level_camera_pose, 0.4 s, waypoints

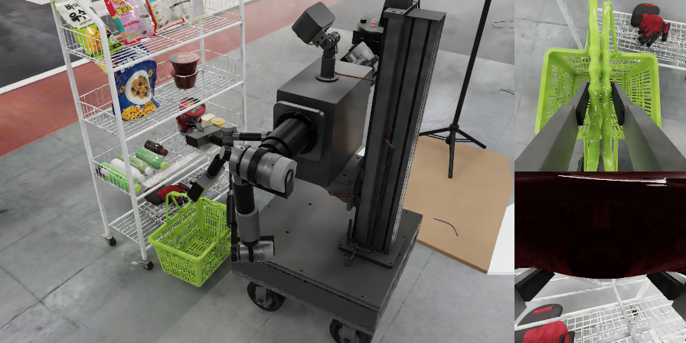R -316 1093 1939, -65 18 73, 75 1 66, 81. L -241 1112 1435, -44 87 23, 45 -1 89, 22. Base. Camera 1505, 0 56 83, 100 0 0
R421773735435518573575501566081 L440778609456587523545499589022 B500500500

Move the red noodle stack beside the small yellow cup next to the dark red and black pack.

R421773729435520573575501566079 L440778609456587523546499589017
